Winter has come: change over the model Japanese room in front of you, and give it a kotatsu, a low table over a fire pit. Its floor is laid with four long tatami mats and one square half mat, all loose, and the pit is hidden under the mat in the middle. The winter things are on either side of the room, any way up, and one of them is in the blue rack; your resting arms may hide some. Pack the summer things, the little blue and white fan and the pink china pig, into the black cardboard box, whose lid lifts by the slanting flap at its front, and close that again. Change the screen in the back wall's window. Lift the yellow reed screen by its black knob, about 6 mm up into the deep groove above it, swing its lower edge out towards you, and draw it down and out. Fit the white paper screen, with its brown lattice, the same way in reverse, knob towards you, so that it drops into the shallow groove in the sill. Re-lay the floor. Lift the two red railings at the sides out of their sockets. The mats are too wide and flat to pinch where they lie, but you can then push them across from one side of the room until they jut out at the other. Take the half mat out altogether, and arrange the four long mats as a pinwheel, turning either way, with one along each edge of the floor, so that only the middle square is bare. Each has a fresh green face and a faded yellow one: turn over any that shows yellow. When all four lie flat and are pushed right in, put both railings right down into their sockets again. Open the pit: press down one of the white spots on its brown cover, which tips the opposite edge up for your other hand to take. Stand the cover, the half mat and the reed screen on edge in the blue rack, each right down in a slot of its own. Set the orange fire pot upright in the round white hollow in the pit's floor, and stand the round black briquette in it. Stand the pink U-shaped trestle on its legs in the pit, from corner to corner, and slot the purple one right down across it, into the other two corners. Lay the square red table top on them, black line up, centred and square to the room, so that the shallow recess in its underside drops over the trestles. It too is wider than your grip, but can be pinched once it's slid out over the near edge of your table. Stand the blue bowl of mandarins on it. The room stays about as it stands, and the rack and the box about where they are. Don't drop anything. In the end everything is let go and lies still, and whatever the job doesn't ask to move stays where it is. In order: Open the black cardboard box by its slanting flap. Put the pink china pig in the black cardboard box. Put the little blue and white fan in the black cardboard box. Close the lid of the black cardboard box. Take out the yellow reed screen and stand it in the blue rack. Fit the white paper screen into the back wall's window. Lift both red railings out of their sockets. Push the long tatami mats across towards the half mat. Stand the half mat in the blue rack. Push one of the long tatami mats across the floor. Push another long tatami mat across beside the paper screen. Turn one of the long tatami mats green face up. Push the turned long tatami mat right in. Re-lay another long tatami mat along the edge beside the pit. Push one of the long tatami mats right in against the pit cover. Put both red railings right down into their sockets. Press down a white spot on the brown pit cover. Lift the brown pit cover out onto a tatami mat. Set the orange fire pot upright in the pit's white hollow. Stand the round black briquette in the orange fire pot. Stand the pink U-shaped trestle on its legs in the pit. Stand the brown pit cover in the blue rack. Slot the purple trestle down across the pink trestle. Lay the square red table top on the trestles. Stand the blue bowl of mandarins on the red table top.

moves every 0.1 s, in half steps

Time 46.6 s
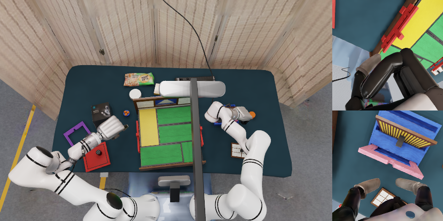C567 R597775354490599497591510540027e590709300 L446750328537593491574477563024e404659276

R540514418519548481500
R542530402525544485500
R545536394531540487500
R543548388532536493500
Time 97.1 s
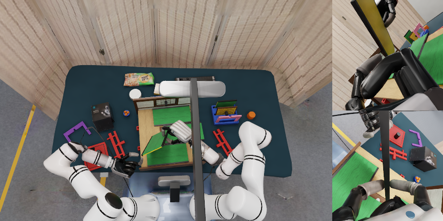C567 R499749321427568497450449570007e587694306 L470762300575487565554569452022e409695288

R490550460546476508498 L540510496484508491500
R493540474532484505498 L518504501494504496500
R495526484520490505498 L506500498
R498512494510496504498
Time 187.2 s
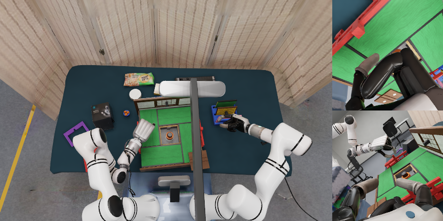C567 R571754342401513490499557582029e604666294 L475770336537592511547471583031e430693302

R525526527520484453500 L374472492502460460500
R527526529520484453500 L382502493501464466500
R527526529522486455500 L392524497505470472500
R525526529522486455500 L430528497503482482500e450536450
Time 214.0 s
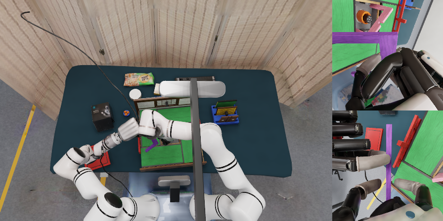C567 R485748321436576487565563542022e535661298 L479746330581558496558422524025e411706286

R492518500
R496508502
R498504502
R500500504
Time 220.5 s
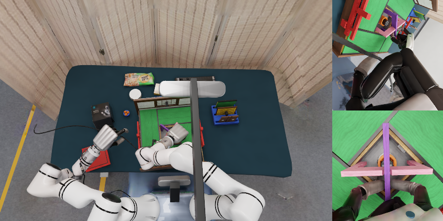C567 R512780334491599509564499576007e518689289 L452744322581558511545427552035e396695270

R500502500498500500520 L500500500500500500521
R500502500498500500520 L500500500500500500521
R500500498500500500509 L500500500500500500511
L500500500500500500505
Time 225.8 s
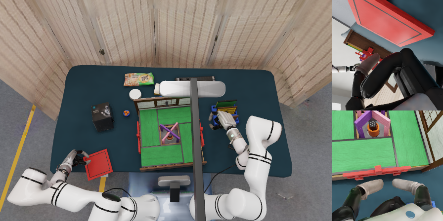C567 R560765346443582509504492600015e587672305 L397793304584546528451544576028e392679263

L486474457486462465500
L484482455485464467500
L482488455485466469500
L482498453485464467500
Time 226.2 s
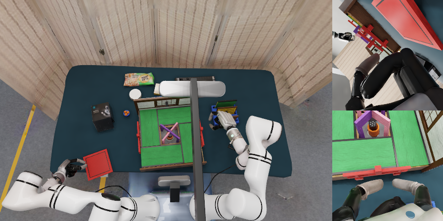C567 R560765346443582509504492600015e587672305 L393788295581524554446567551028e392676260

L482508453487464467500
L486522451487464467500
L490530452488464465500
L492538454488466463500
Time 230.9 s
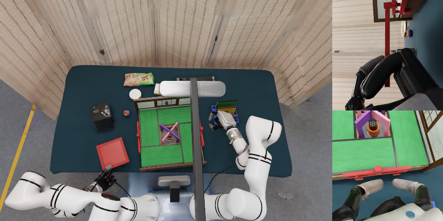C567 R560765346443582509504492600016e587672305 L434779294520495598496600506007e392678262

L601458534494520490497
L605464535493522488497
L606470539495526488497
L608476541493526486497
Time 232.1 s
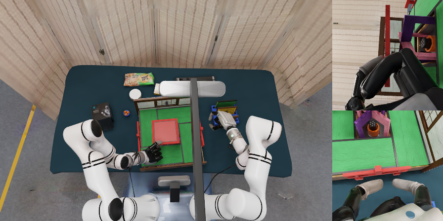C567 R560765346443582509504492600016e587672305 L498767322545500589504600498007e437667302

L555512524507494512497
L522522503
L498518502
L498508504
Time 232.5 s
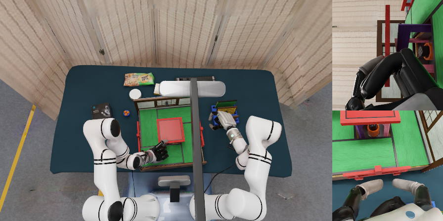C567 R560765346443582509504492600016e587672305 L503770323544500590500600500007e449668305

hold
hold
L498500504
L498500504
hold
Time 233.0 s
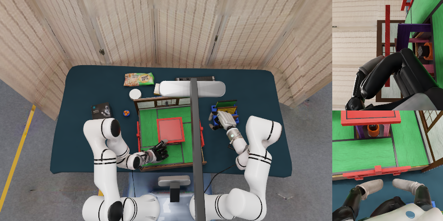C567 R560765346443582509504492600016e587672305 L503770324544500590500600500007e450668305

hold
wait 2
L500506500
L500514502
L500520500
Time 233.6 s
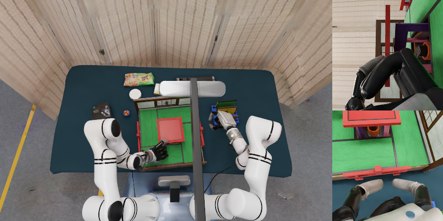C567 R560765346443582509504492600016e587672305 L503772324544500590500600500007e450670306

L500522500500498500497
L500520500
L500516500
L500508500
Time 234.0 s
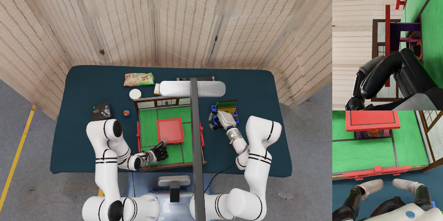C567 R560765346443582509504492600016e587672305 L503775324543499590500600501007e450674306

L500502498
hold
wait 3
L498500498498500500523
L498500498498500500523
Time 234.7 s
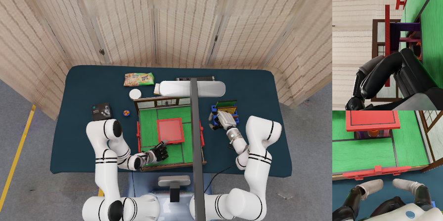C567 R560765346443582509504492600016e587672305 L503775324543500590500600500013e450674306

L498500498500500500512
L500498500500500500505
L496500494
L493500488
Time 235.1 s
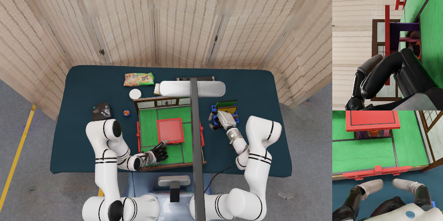C567 R560765346443582509504492600016e587672305 L502775323543500590500600500019e449674306

L479498473
L470496461
L470484459
L474470465
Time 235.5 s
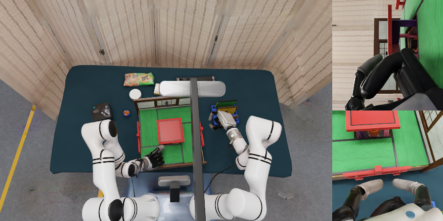C567 R560765346443582509504492600016e587672305 L497773315544500590500600500019e445676306

L481474479
L490490496500500498500
L496498502
hold
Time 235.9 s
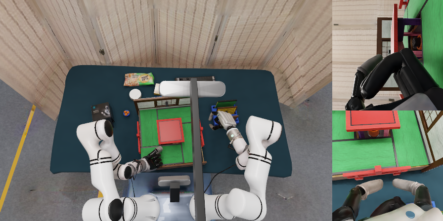C567 R560765346443582509504492600016e587672305 L495771314544500590501600499019e442675305

hold
hold
hold
L494496496506506498540
L490494492510512496540
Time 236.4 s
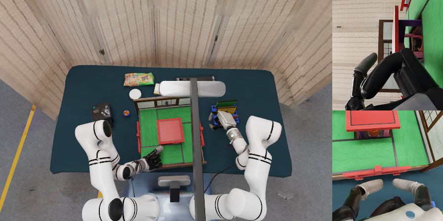C567 R560765346443582509504492600016e587672305 L495771313546498589502600501038e440675305

L479492485518522491524
L471488477527534487510
L459490476531538487506
L459488474533540487500
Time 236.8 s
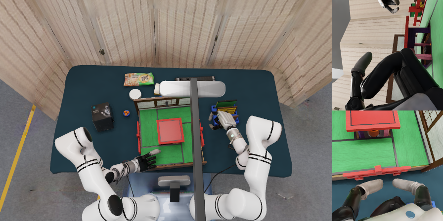C567 R560765346443582509504492600016e587672305 L490768308567476570514597520058e421681299

L459488478536540490500
L461488480538540490500
L464488488542538492500
L466488491544538494500
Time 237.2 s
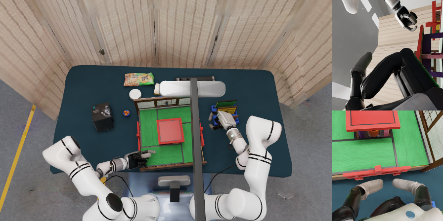C567 R560765346443582509504491600016e587672305 L482765305581455538529586541058e412685292

L466486499546534494500
L466488507548532498500
L465492520550524504500
L465492532552520506500
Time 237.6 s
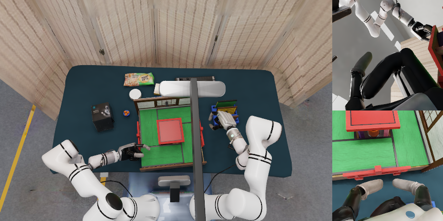C567 R560765346443582509504491600016e587672305 L474764308586449502539568562058e409689290

L464496548549510514500
L463500558551502522500
L463506572545492532500
L463512578538486538500
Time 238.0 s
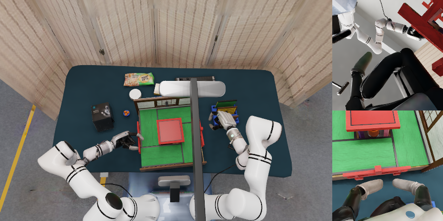C567 R560765346443582509504491600016e587672305 L466765320595471486527549583058e407686288

L467512579530482541500
L469514579526480543500
L471516575520480545500
L471520571516478545500
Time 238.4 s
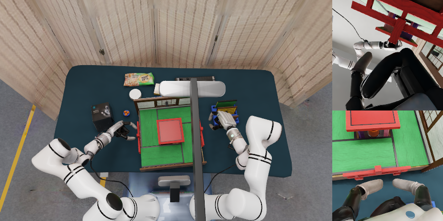C567 R560765346443582509504491600016e587672305 L458770335600508496501536593058e408677288

L473520569512478547500
L473522567510478546500
L477522567508480546500
L475528565506482548500
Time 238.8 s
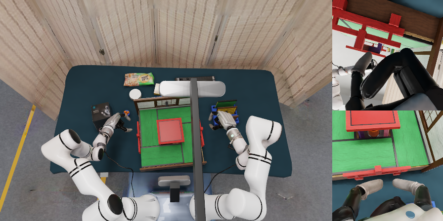C567 R560765346443582509504491600016e587672305 L452775347591541509479525594059e416673294

L477532565504488552500
L477536567502490554500
L477538575502496552500
L477544579502502554500e607546529
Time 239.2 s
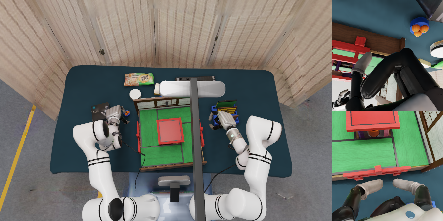C567 R560765346443582509504491600016e587672305 L443784364562577516465510593059e440677305

L482552583504510546500
L492558586504516536500
L494552548501512520500
L504544510
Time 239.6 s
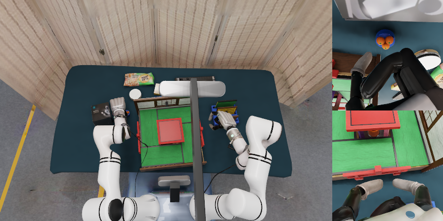C567 R560765346443582509504491600016e587672305 L441793378545588514471500596059e451690307

L498526496
L500508498
hold
hold
L502508500
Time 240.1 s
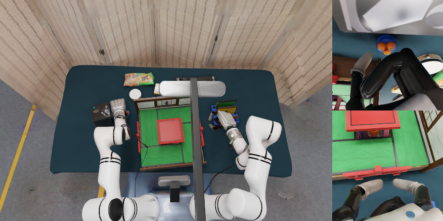C567 R560765346443582509504491600016e587672305 L441796377545588513471501596059e451693306

L502514500
L502528498502500502500
L500538500
L502534496
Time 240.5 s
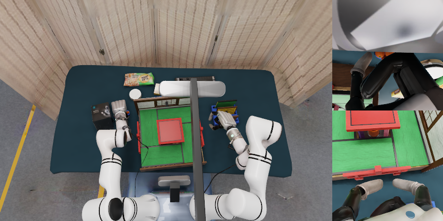C567 R560765346443582509504491600016e587672305 L441801377545588514471499596059e451699306

L500522496
L500510498
L500504498
hold
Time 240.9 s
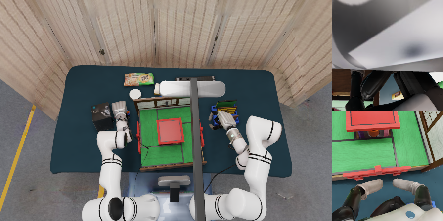C567 R560765346443582509504491600016e587672305 L441803377545588514471499596059e451701305

hold
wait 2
L500500500500498500460
L500500502500498500460
L504500502500500500462
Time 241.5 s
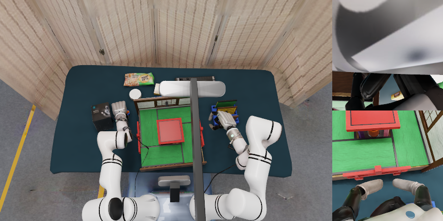C567 R560765346443582509504491600016e587672305 L441804377544589514471500596038e451701305

L502500500500500500466
L500500500500500500466
L500500500500500500466
L500488500
L500476500
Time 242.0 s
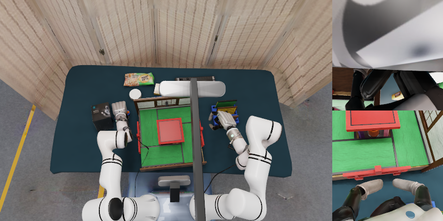C567 R560765346443582509504491600016e587672305 L441803377544589513471500596038e451698305

L507444484502508498490
L514422465504514496490
L522412447506526498490
L533412435506534498490
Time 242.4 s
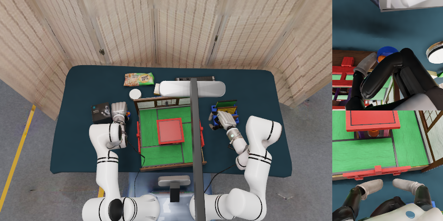C567 R560765346443582509504491600016e587672305 L445788367548587509484499599038e448684307

L547418438506544498490
L558422449506550498490
L573438469504552500490
L585454486502554502490e488454489
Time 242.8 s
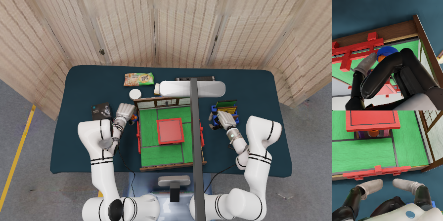C567 R560765346443582509504491600016e587672305 L459775357549587493521496598038e444672305

L600462498500554504490e502458490
L608466505498552504490
L614462503498550504490
L612462495498548506490
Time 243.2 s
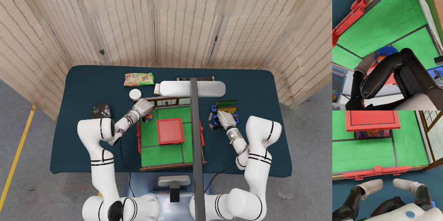C567 R560765346443582509504491600016e587672305 L482768357541587474555500584038e447664304

L609456481498548506490
L603454471500548504490
L592458454502550502490
L583462438502554502490
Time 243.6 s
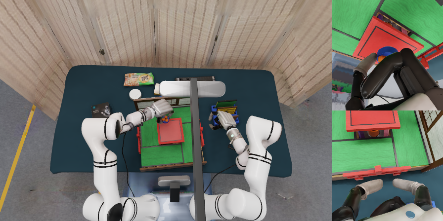C567 R560765346443582509504491600017e587672305 L500760350530587461578502563038e453658302

L551492434504552500490
L525518437508550496490
L504536460502526498490e483536515
L499534488500506500490
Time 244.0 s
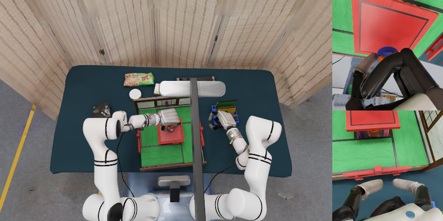C567 R560765346443582509504491600017e587672305 L507762338517588457593500536038e452661303

L500518502
L500506500
hold
hold
L500512502
